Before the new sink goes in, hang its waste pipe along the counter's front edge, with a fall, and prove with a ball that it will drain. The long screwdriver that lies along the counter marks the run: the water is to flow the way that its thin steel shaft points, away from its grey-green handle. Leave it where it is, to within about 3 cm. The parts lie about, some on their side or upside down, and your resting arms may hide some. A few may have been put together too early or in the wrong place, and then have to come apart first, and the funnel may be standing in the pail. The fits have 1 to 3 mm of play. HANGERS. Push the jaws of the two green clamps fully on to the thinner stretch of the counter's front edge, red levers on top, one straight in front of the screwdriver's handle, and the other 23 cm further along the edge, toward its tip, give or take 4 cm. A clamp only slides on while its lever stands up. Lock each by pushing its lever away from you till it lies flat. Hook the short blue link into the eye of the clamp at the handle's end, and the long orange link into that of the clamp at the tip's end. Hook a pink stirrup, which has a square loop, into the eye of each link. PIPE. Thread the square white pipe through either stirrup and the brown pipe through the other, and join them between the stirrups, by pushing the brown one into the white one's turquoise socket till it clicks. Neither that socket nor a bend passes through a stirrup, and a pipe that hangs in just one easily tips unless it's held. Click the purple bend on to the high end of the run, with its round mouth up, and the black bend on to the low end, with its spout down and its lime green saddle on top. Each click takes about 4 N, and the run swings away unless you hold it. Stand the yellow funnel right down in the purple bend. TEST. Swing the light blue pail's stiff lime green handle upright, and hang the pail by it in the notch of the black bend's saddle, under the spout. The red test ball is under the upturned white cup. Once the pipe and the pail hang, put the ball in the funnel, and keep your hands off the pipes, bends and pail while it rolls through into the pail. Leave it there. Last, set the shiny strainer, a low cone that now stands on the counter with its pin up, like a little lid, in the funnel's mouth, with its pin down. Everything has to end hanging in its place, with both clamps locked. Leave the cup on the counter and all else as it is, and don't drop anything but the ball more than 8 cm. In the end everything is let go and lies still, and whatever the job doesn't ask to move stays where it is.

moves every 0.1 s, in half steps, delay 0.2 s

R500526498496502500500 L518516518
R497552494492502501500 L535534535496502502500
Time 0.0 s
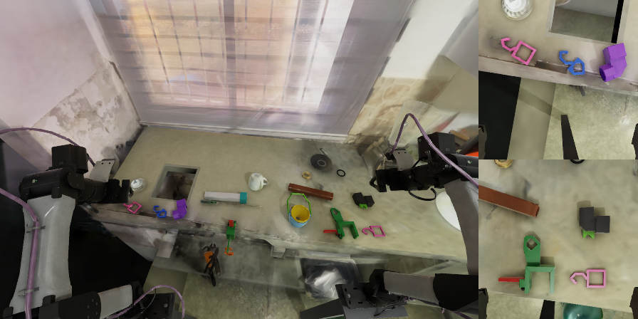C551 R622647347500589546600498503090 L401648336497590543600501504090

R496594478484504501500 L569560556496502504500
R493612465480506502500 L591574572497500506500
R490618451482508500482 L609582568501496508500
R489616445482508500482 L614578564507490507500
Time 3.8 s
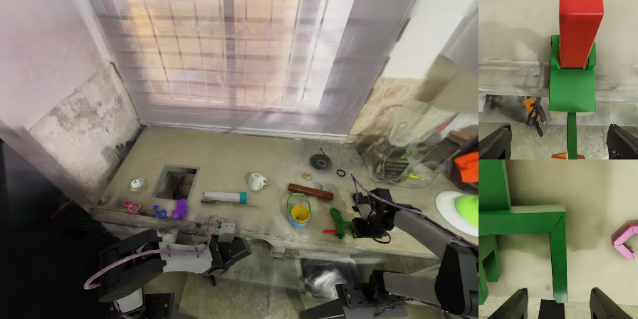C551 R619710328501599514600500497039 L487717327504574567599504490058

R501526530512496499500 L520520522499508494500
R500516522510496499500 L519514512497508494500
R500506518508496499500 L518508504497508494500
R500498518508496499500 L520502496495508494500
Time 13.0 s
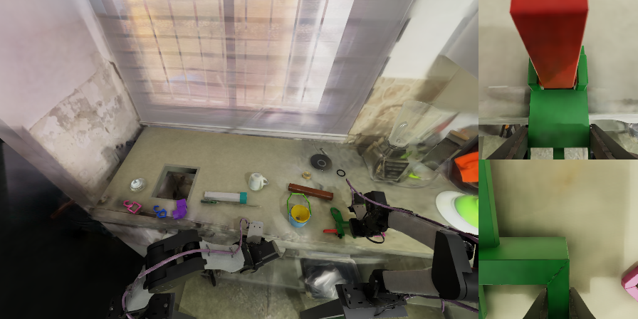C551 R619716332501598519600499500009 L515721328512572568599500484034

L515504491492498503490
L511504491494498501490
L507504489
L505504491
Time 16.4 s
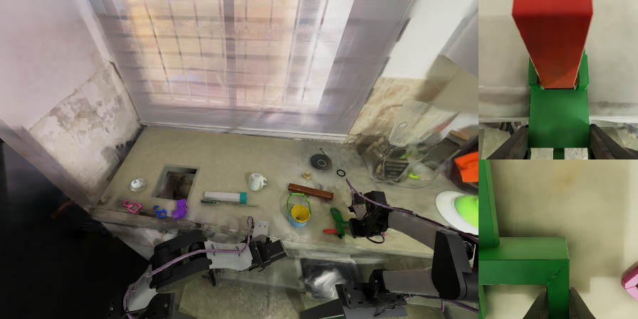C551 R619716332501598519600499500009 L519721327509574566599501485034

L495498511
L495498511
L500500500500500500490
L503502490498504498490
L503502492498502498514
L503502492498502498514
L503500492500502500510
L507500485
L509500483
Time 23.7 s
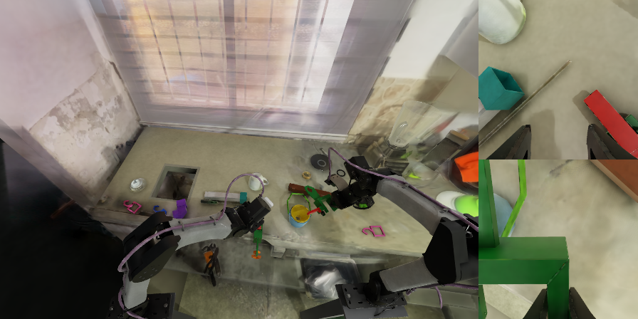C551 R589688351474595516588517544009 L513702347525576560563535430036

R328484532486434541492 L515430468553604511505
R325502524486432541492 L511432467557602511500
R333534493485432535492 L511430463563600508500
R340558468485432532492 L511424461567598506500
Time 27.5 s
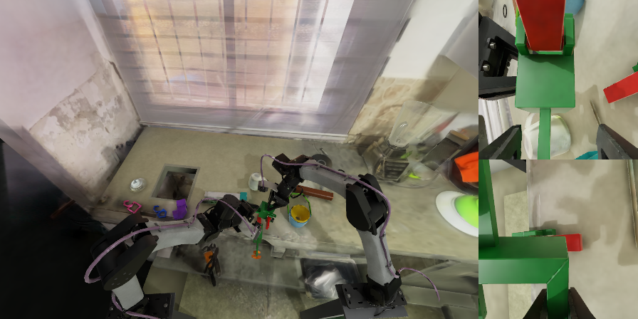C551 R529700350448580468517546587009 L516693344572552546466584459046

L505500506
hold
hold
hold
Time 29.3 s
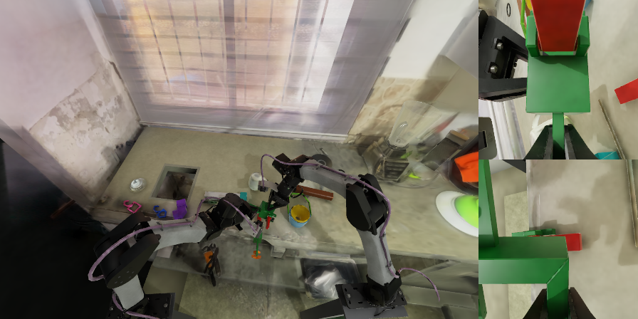C551 R529700351448580468517546587010 L517692346571551548465585461006

R504504498
R504504496 L502496500
R501504494 L502494500
R501504494 L502494500
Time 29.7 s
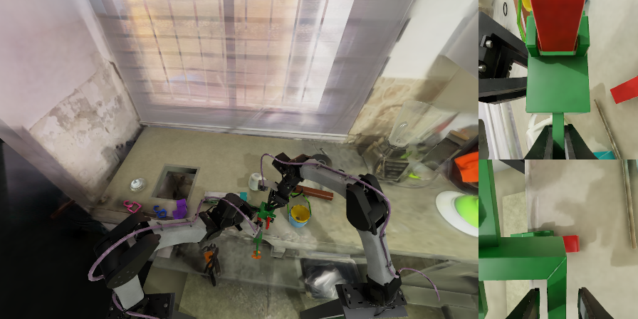C551 R529699351448580469517545588024 L517693345571552547465584459006

R503504494 L502494500
R514484503 L502496500
R527464512 L500494500
R546440524500500498500 L502496500
R560420537502502500500 L502496500
R595424546506510497500 L489496495489492495495
R625432547508518495500 L479496490477482492495
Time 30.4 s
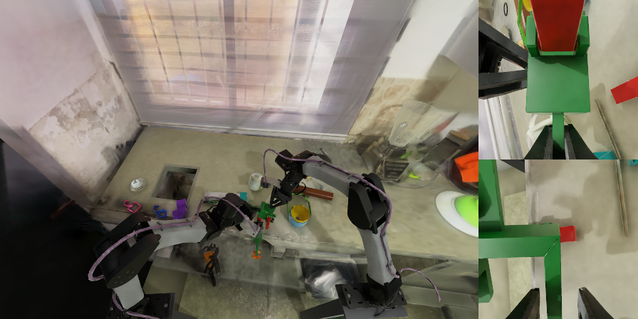C551 R533695354448580469519546587024 L517692345571552548465585460006

R652442540509526493500 L458496476457464488495
R660436538515530493500 L438496461441450487495
R661438524519532490500 L423496453430438486495
R658446518521532490500 L419502447424432487495
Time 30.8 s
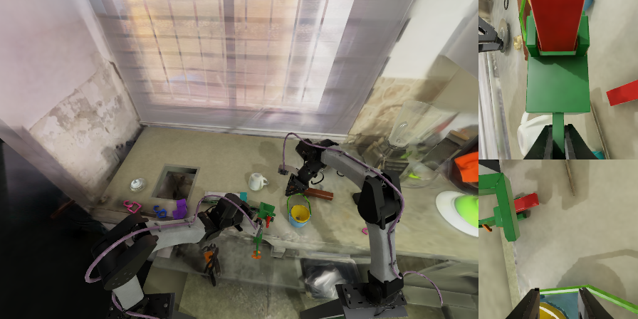C551 R553689364446581478533544583024 L515692344570554548473581448006

R659460504521534488500 L408518442421426489495
R661468501523536486500 L402530437421422493495
R660474490523538484500 L394538433423418497495
R659476484522540482500 L391540432426416499495
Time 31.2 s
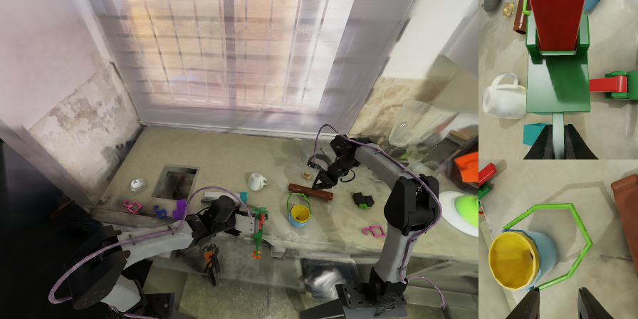C551 R583684366448585496556537574024 L505688335561564547505556417006

R656484470522542480500 L383542432430412500495
R653490462522542478500 L379546431434410502495
R648498446520544476500 L371550429438406504495
R645502441520544474500 L367554432442404507495
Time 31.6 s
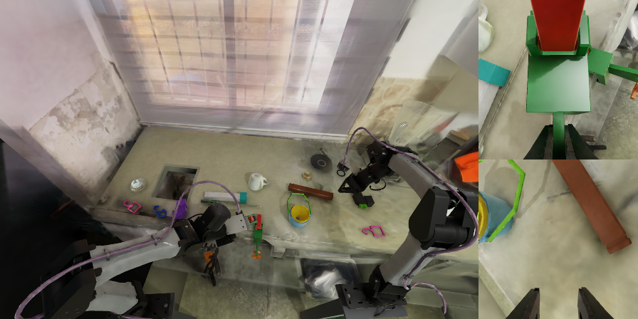C551 R606683362455589511574530561024 L495689326550575544536528411006

R638512427518546472500 L364558436447400509495
R633518420517548470500 L360562438453398512495
R620530411513550469500 L356568443459396516495
R614536409513550467500 L353572449463396517495
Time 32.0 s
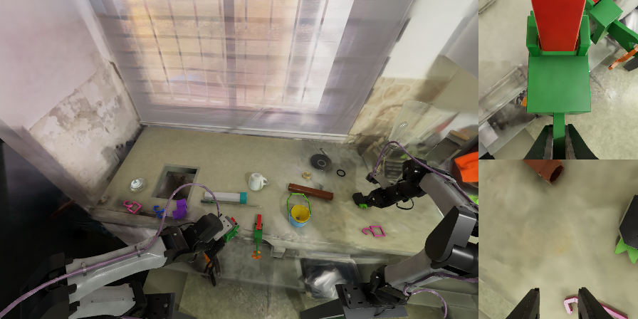C551 R632688347471592527592519534024 L479695315532587538575501434006

R597546421511546469500 L369574474474408518495
R586552432509542469500 L385574496480422520495
R563546466508528475500 L418560526490446519495
R547538492508518477500 L444550545496468518495
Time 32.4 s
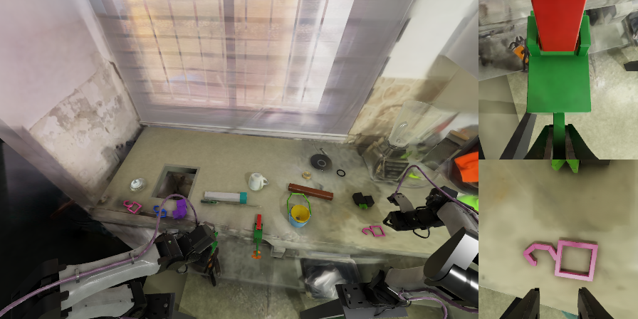C551 R645696331488594533599510510024 L466703309517593533594494468006

R537514511508510481500 L464538549501484516495
R527500514509506485500 L476530548503494514495
R521492512507504489500 L481516532505500512495
R515494509505502491500 L482506520503502510495
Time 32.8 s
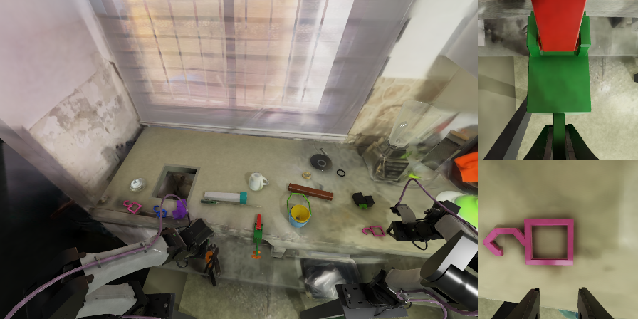C551 R650703327497594534600503500024 L460712316507595530599497487006

R511494505503502494500 L483498510503502510495
R508496503502502496500 L480500504501502512495
R506496501 L480500500501500512495
R504496502 L478500500499500512495
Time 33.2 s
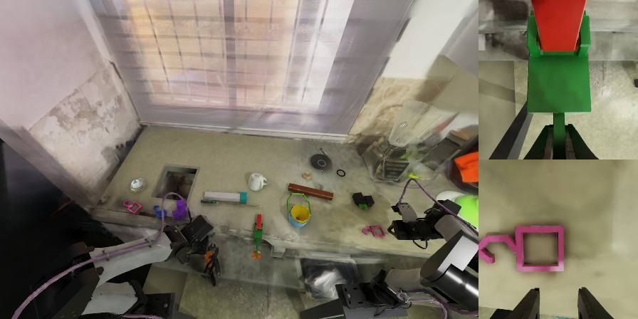C551 R651703328499593536600501500024 L461712318508594532599496487006

R502496502 L478502498499500512495
R502496500 L480502498499500512495
R500496500 L484504497501500510495
R500496502 L488502499501498506495
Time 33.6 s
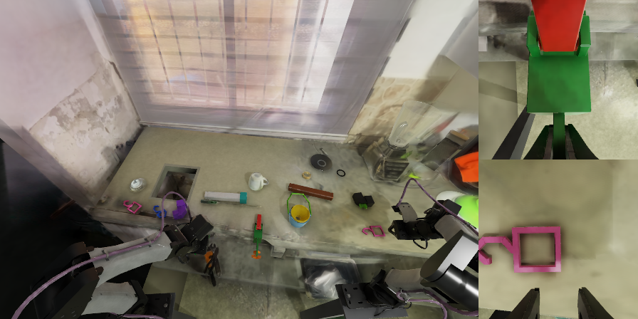C551 R652703328500593536600500499024 L460712319506595532599499486006

L494502499
hold
hold
hold
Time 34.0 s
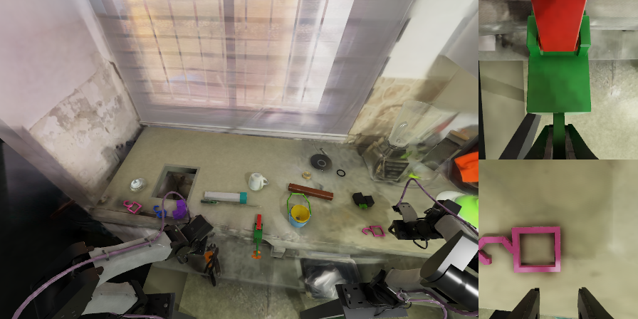C551 R652703328500593536600500499024 L458712319503595532599502486006

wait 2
L501510506502500498495
L503518514506502497495
L501526514508502497495
L499532512512502497495
L501532510514502497495
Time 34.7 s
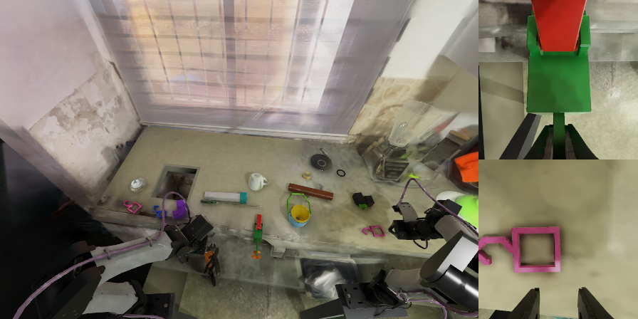C551 R652703328501593536600500499024 L458714320503594533599501486006

L503530512516500497495
L507524513518502494495
L507520513520500494495
L507522507522502496495
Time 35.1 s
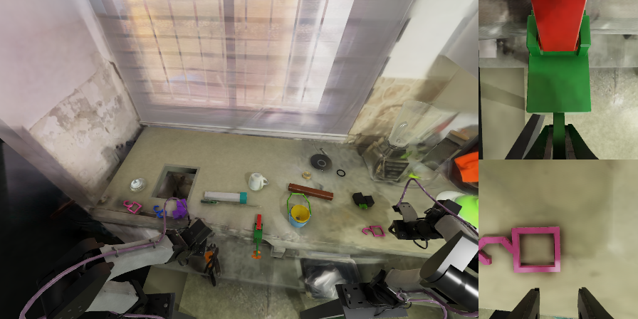C551 R652703328501593536600500499024 L457718321504592539599502487006

L504522504522502496495
L504522504522502496495
L503522506522502496495
L503520508522502496495
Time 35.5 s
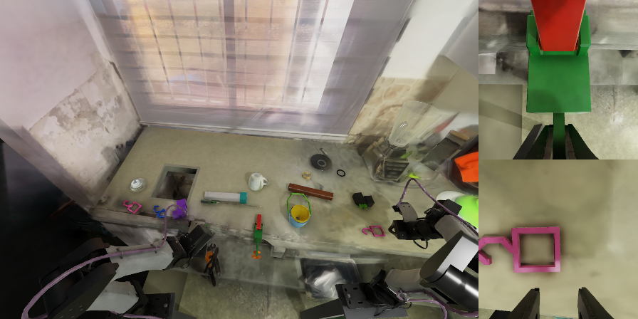C551 R652703328501593536600500499024 L458720322505587548599501488006

L503518510522502496495
L502516518518502498495
L504512524514502499495
L505506530508504499495
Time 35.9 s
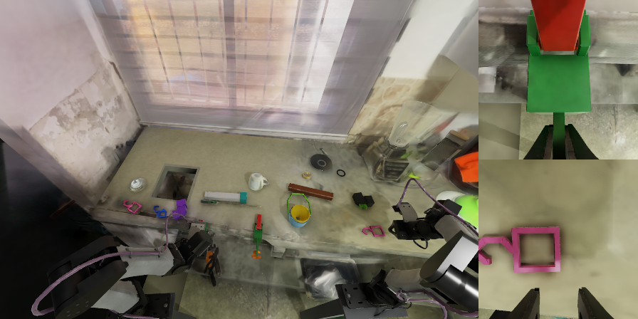C551 R652703328501593536600500499024 L459723325507580559599501488006

L505504534
L507498533504504498495
L515492531504504496495
L516492517503506494495
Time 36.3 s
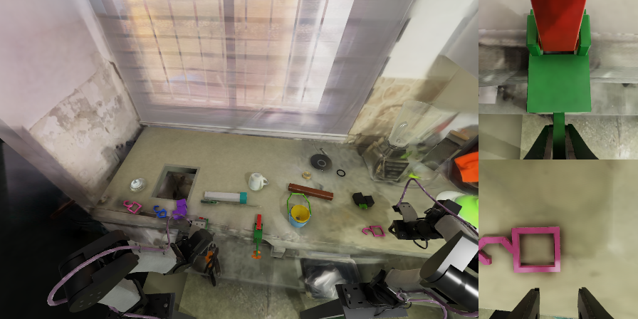C551 R652703328501593536600500499024 L458723330506578563599502489006

L517492512503504494495
L517492512503504494495
L517494512503504492495
L517494512503504492495
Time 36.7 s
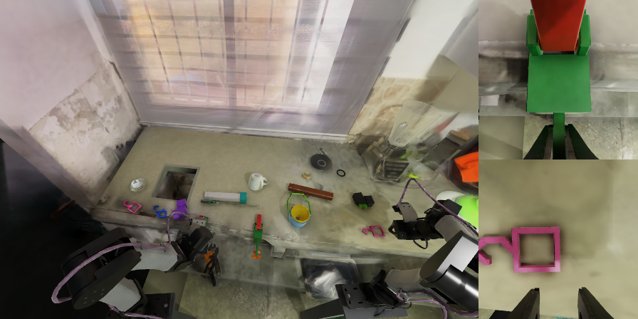C551 R652702328501593536600500499024 L458723331505578563599503488006

L517494512503504492495
L517494512503504492495
L517494512503504492495
L508496503502502496495
L499500494500500500495
L500500496500500500514
L500500496500500500514
L498500496500500500511
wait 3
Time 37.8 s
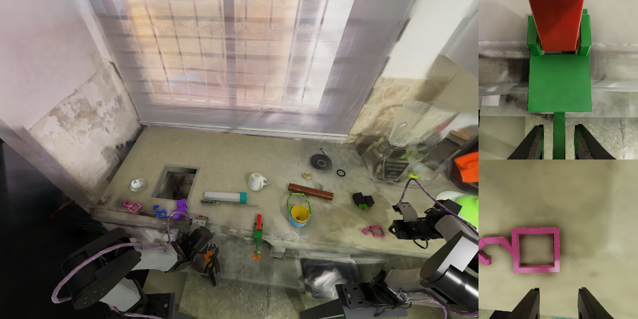C551 R652702328501593536600500499024 L458723331505578563599503488018

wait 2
L498474498
L498450498
L501424514506502497500
L507414530512502495500
L508442541510504497490
L503468550508504501490
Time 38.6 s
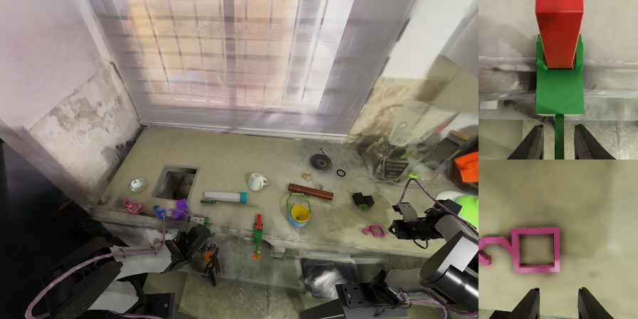C551 R652702328501593536600500499024 L459715332507575565599501488018

L503492536504504504495
L510498521502506502500
L517494512502508498500
L517490514502506496500
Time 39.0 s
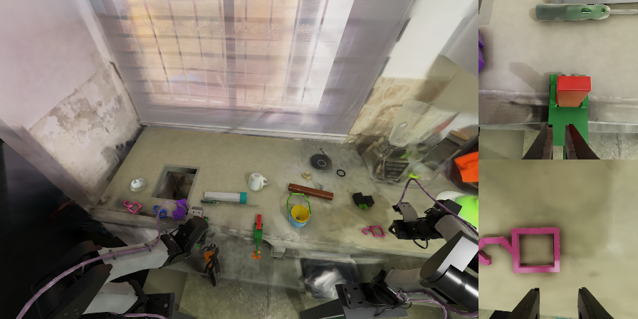C551 R652702328501593536600500499024 L457710337506573568599502490007

L517492512502506496500
L517492512501504494500
L517494511502504496500
L511496507
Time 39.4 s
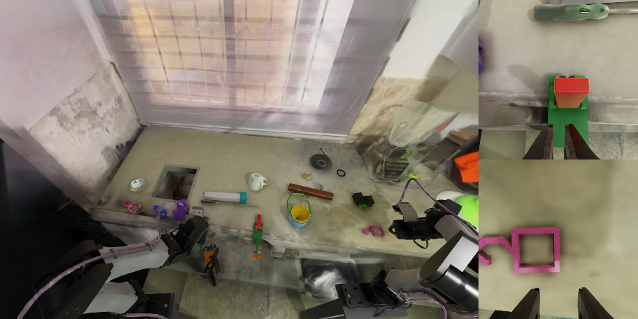C551 R652702328501593536600500499024 L458709338507573568599502488007

L506498503
hold
hold
hold
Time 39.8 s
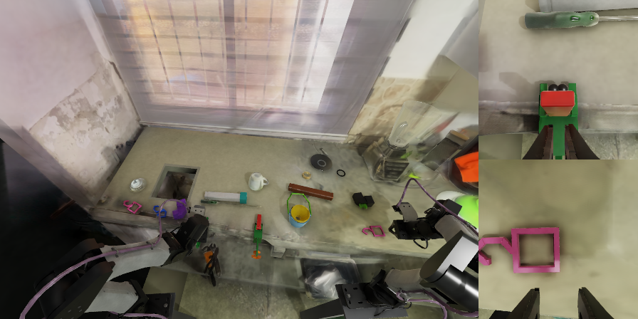C551 R652702328501593536600500499024 L460709338508572568599501487007

hold
L501496516
L503494530
L506494542
L506496542
L508502543
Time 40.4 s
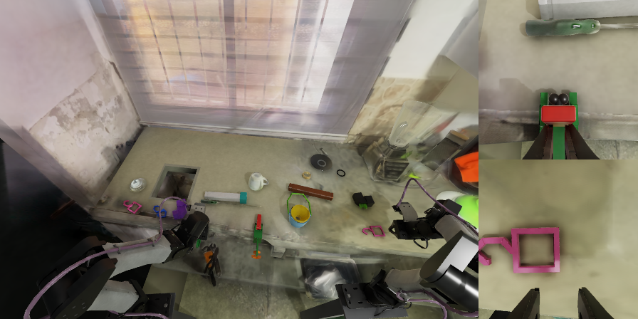C551 R652702328501593536600500499024 L460708342508573568599501488007

L508506543
L508512543
L508516541
L509524535
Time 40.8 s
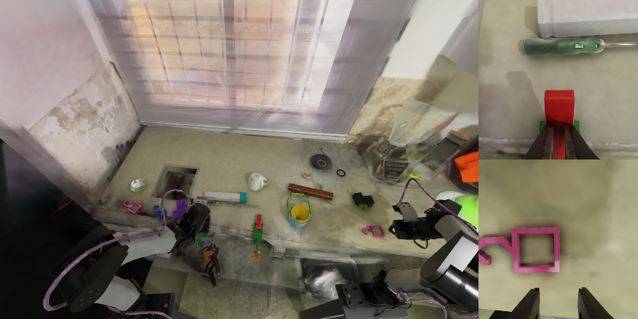C551 R652702328501593536600500499024 L460710348508573568599501488007

L509530533
L502544518498502500500
L494554497492502503500
L483564471483504510500
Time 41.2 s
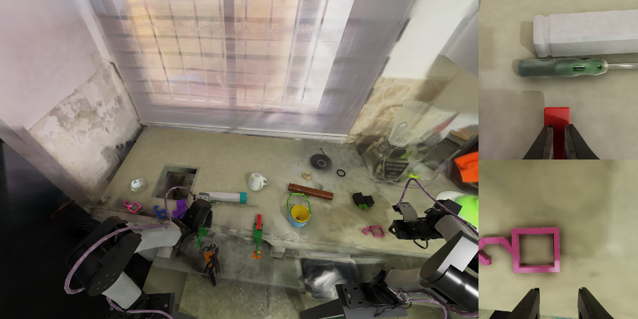C551 R652702328501593536600500499024 L462713355508571570599501488007

L474576452473504514500
L466582439467504517500
L461592429462504520500
L461592429462504520500
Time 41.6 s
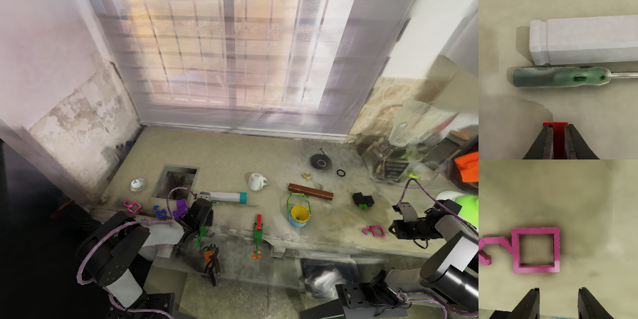C551 R652702328501593536600500499024 L462714357508570571599501488007

L461590429464504519500
L461588429464504519500
L461586429464504519500
L461586429464504519500
